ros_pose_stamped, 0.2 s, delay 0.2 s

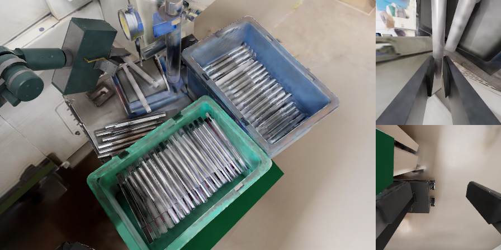R 426 -415 173, -1 1 -100, 3 -100 -1, 80. L 642 269 53, 73 -22 -65, -63 18 -76, 11. Camera 289 -81 668, 39 19 -90, 46 -89 1
right_pose: {position: {x: 0.4260, y: -0.4151, z: 0.1734}, orientation: {x: -1.000, y: -0.016, z: 0.003, w: 0.003}}
right_gripper: {position: 0.0800}
left_pose: {position: {x: 0.6420, y: 0.2689, z: 0.0531}, orientation: {x: -0.545, y: 0.727, z: -0.336, w: 0.248}}
left_gripper: {position: 0.0111}

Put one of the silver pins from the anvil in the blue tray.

right_pose: {position: {x: 0.4250, y: -0.4168, z: 0.1724}, orientation: {x: -1.000, y: -0.015, z: 0.003, w: 0.003}}
left_pose: {position: {x: 0.6356, y: 0.2706, z: 0.0649}, orientation: {x: -0.546, y: 0.726, z: -0.336, w: 0.247}}
left_gripper: {position: 0.0000}
